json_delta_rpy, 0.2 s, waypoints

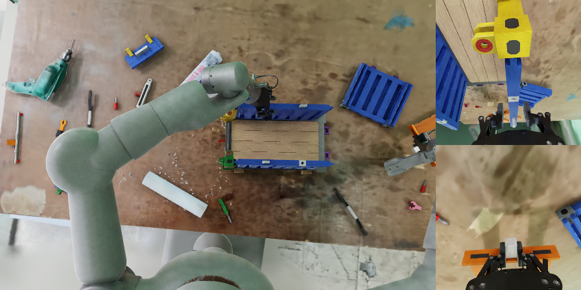R 481 -565 75, 14 -18 -97, 79 61 0, 16. L 504 -73 226, 6 -49 -87, 99 14 -1, 31. Camera 265 32 1150, 12 2 -99, 16 -99 0

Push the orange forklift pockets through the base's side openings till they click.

{"right": {"position": {"x": 1.0, "y": 0.2, "z": 2.9}, "rotation": {"roll": 0.1, "pitch": -0.3, "yaw": 0.0}, "grip": 0.00}, "left": {"position": {"x": 0.0, "y": 0.0, "z": -0.1}, "grip": 0.45}}
